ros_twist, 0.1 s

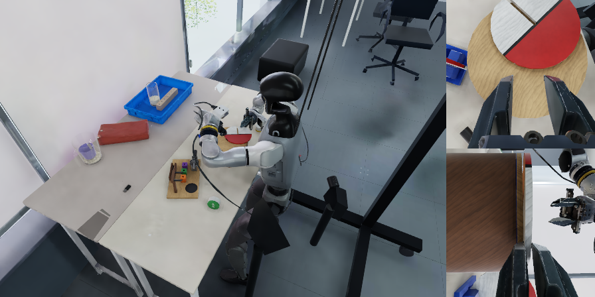R 194 -163 105, 17 99 2, 1 -2 100, 5. L 236 -32 169, -24 -57 -79, -93 35 3, 25. Camera -102 813 966, 26 -66 -70, -93 -38 1

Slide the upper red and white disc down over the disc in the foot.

right_twist: {linear: {x: -0.008, y: -0.007, z: -0.021}, angular: {x: -0.08, y: 0.05, z: 0.03}}
right_gripper: {position: 0.026}
left_twist: {linear: {x: 0.000, y: 0.000, z: 0.000}, angular: {x: 0.00, y: 0.00, z: 0.00}}
left_gripper: {position: 0.026}
